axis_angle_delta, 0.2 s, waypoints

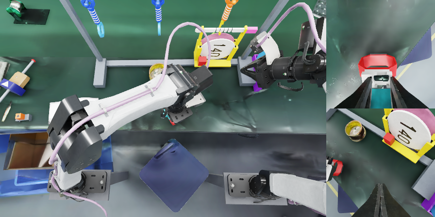R 343 -236 204, 38 53 -76, 65 -74 -19, 0. L 240 -25 81, 0 0 -100, -87 -49 0, 24. Camera 55 3 715, 30 2 -95, 2 -100 -2

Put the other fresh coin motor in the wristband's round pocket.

right position: 0.0 0.1 0.0; rotation: 0.73 -0.32 -0.60 0.1
left position: -0.2 0.1 1.3; rotation: -0.60 -0.78 -0.15 0.2
